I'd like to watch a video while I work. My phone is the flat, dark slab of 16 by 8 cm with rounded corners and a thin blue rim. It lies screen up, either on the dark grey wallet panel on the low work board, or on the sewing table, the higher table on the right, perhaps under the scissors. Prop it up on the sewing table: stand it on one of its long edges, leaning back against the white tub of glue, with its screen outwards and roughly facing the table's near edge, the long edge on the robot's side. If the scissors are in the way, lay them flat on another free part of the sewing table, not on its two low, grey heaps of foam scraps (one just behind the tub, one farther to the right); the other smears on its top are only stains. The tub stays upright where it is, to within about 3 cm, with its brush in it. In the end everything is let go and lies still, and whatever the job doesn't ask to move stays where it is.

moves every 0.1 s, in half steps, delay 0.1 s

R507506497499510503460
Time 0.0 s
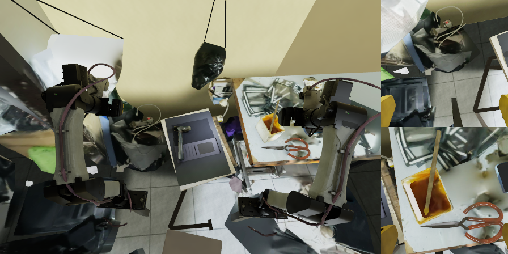C561 R597656346502586550600501495094 L420657358502589546600501494094

R514512496497518503460
R523522493494530507465
R531528491493540509485
R538530488494550511492
R541532489494556511500
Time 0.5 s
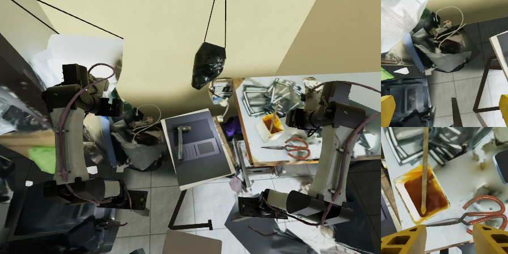C561 R600660345505588546598504483041 L420657358502589546600501494094

R541532489494558511500
R541532489494558511500
R541532489492558512500
R541536489492560512500
R539540490490560513500
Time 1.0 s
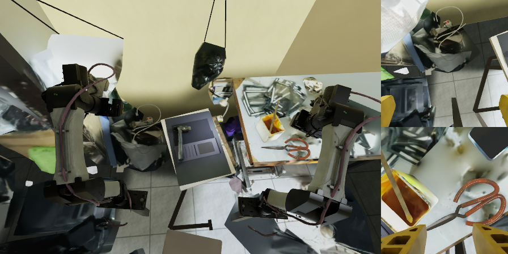C561 R606666342513591539587508452041 L420657358502589546600501494094

R538542486490560513500
R538540486489560511500
R535542485489560511500
R532542484489560509500
R530546483489560509500
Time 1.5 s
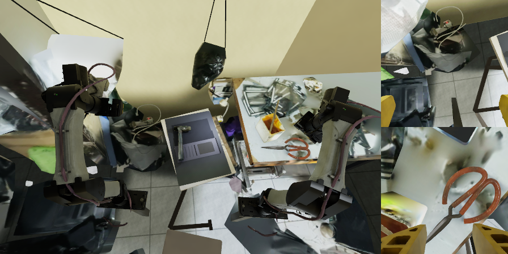C561 R612672340516594528568510427041 L420657358502589546600501494094

R525548483489560509500
R521550483489560509500
R515550483489560509500
R511548485489558509500
R508536488492546506500
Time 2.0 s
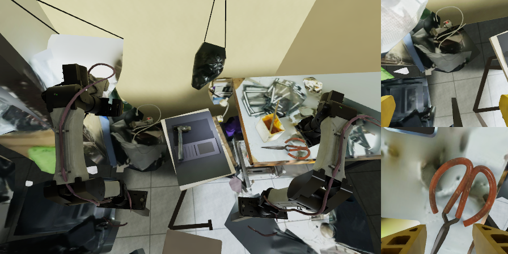C561 R615682338517597515536508407041 L420657358502589546600501494094

R505532487491540504500
R504528488493536503500
R501530487490532502500
R502528488490528502500
R502526488490526502500
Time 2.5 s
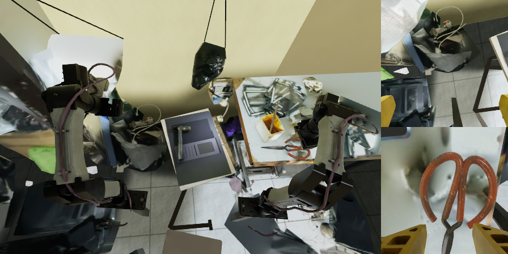C561 R615687337515598509515506401041 L420657358502589546600501494094

R499524487490526502500
R497526488490524502500
R496522486490520502500
R497516488491514499500
R500510489493508499500
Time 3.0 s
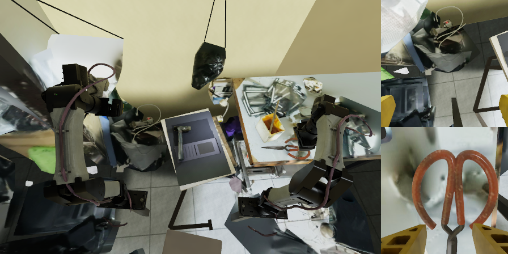C561 R615690337514599505502504400041 L420657358502589546600501494094

R500508489493504499500
R500508489491504499500
R499508487491502499500
R499508487491502499500
R499508487491502499500
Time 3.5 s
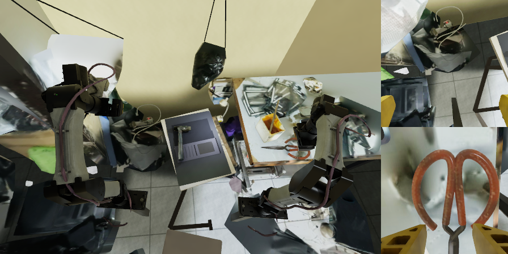C561 R615690337514599505500505400041 L420657358502589546600501494094

R499508487491502499500
R499508487491502499500
R499508487491502499500
R499508487491502499500
R500506489493502499500
R499504492
R499502492
R497500493
R498502494
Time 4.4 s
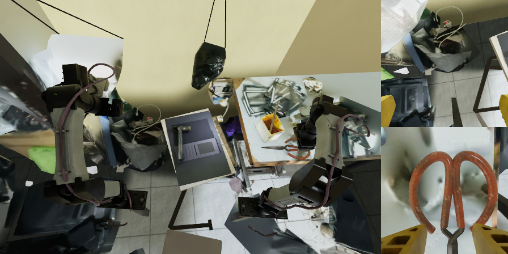C561 R615691336515599502499503400041 L420657358502589546600501494094

R498500494
R498500494
R498500494
R498500494
R498500494
R498500494
R498500494
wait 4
R500506500
R501510497
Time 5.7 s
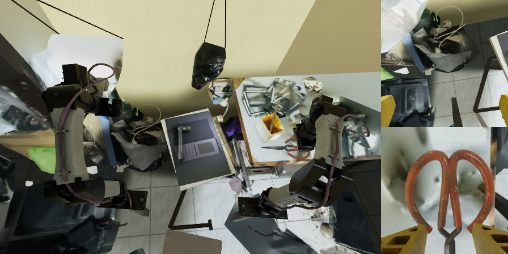C561 R615692336515599501499501400041 L420657358502589546600501494094

R502512499
R503512503
R508510508506502498500
R508508508506502498500
R508508508507502497500
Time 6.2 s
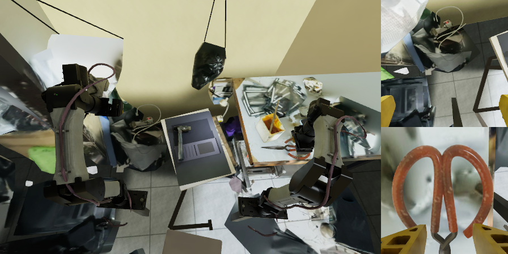C561 R614695334514599498499498400041 L420657358502589546600501494094

R509510507507502497500
R509508507507502497500
R510506509507502497500
R510506509507502497500
R510506509507502497500
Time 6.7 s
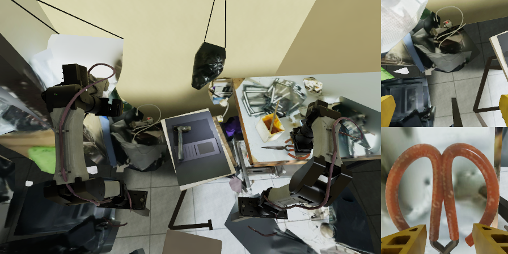C561 R614698334513599498499498400041 L420657358502589546600501494094

R510508509507500497500
R512510508507500497500
R512508508507500497500
R512508508507502497500
R512508508507500497500
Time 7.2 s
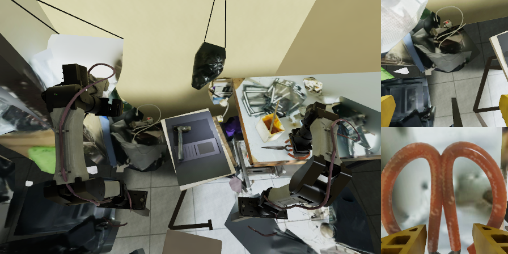C561 R614701334513599498499498400041 L420657358502589546600501494094

R512508508507500497500
R509510507507500497500
R500500500500500500500
R500500500
hold
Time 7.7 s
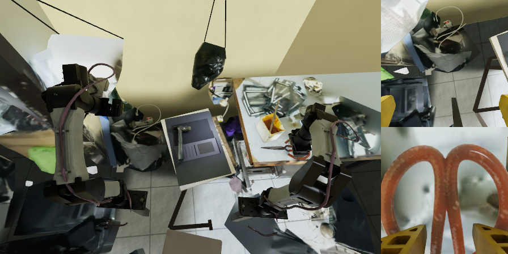C561 R615702334514599500499500400041 L420657358502589546600501494094

hold
R503500501500500500460
R503500501500500500460
R502500499500500500472
R502500499500500500472
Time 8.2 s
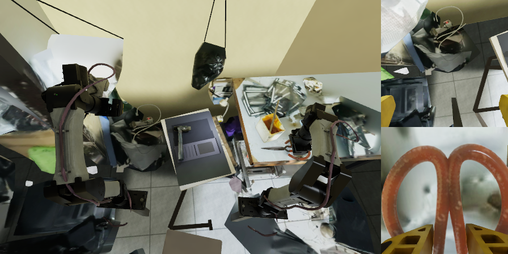C561 R615702335514599500499500400028 L420657358502589546600501494094

R502500499500500500472
R504488500
R504478500
R518464501
R531450507502496499490
R556444514506494498490
R572444515505490496490
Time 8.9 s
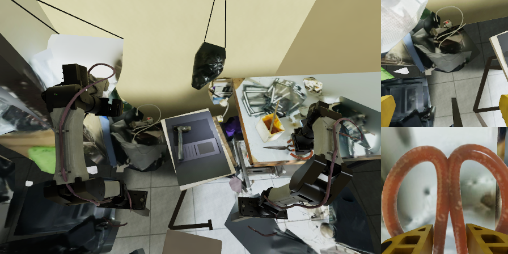C561 R617698334514599498498498400028 L420657358502589546600501494094

R582456515503486497490
R588466517504482498490
R571476514504482498490
R572480515504482498490
R576482520506480498490
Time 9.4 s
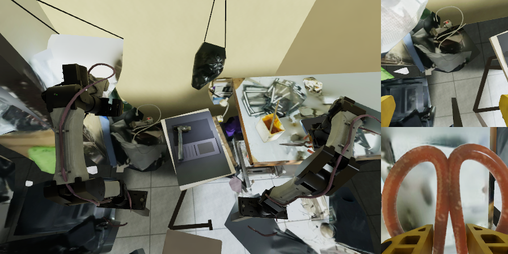C561 R632693336515599498500498400028 L420657358502589546600501494094

R570482523507482497490
R577488522508484499490
R579490523508482499490
R572488526510484498490
R568492521510484498490
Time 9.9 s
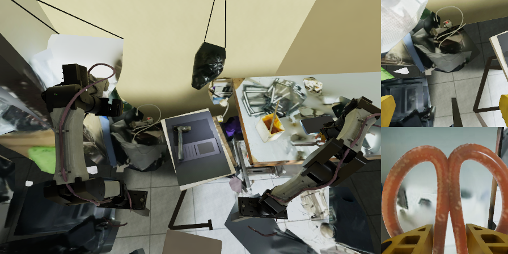C561 R647694338514599498507497400028 L420657358502589546600501494094

R556494520510484498490
R552492521510486498490
R549492518510488498490
R533490517510490498490
R528488514510490498490
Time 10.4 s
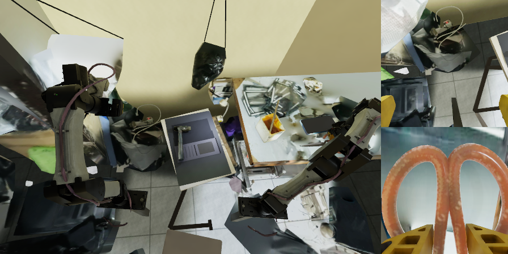C561 R657695339514599499512497401028 L420657358502589546600501494094

R526488515510492498490
R529488518510492498490
R529492516510494498490
R528492514510494498490
R528490514510494498490
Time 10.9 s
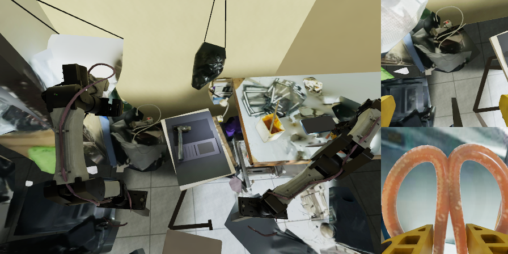C561 R660696340513599499514497401028 L420657358502589546600501494094

R526488515511494495490
R520486516511494495490
R513486514509494496490
R513486514510496498490
R513486514510496498490
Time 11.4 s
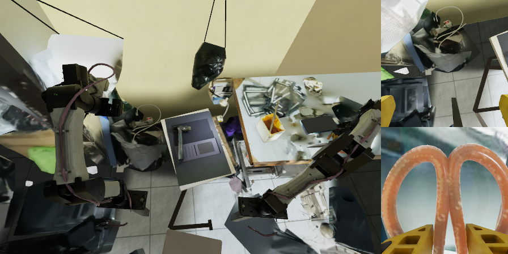C561 R662697340512599499516497401028 L420657358502589546600501494094

R513486514509496496490
R512486512509496496490
R512486512509496496490
R512486512509496496490
R512486512509498496490
R512486512509498496490
R512486512509498496490
R512486512509498496490
R512486512509498496490
R509486511509498496490
R508490508507498497490
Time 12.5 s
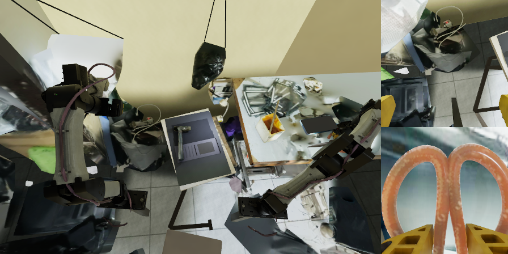C561 R663696340513599501516499401028 L420657358502589546600501494094

R505494507
R505494507
R505494507
R505494507
R507494506
R507494506
R507494506
R507494506
R505494507
R504494505
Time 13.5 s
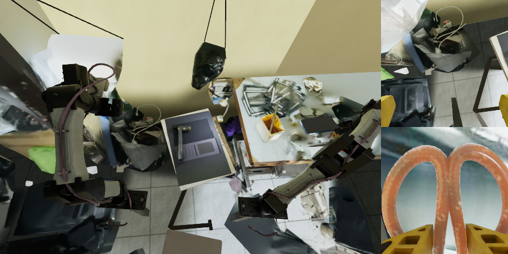C561 R663696341513599502517500401028 L420657358502589546600501494094

R503494503
R503494503
R503494501
R503494501
R503500501
R502506504
R502508504
R498514501
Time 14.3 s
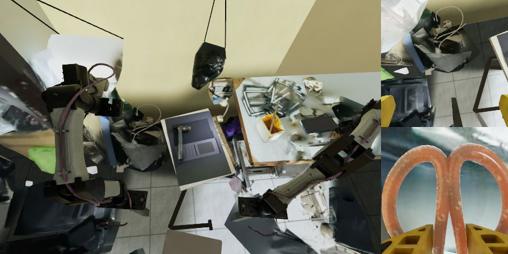C561 R664696342514599504517501401028 L420657358502589546600501494094

R496520500
R495520498
R496518500
R496518500
R496516500
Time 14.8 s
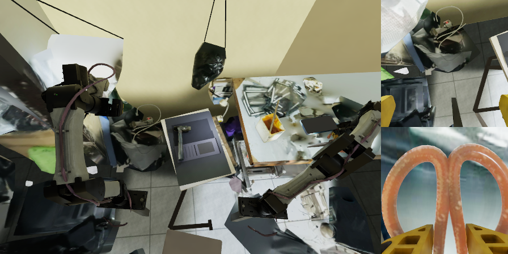C561 R664699342514599503517501401028 L420657358502589546600501494094

R495514498
R496512500
R496512500
R495512498
R500500500
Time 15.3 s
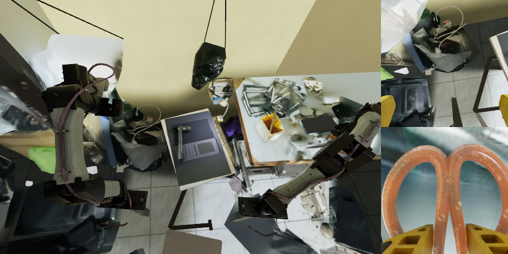C561 R664702342514599503517501401028 L420657358502589546600501494094

hold
hold
hold
R500500500500500500514
R500500500500500500512
R500500500500500500511
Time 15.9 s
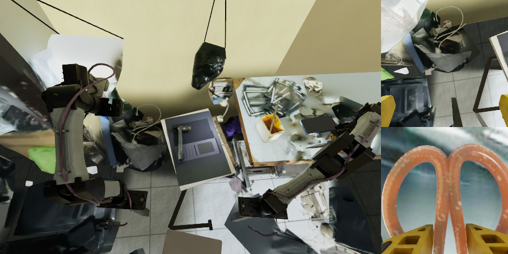C561 R664702342514599504517501401034 L420657358502589546600501494094

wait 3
R499500498
R499498498
R500490500
R498482501
R496470500
R490466498
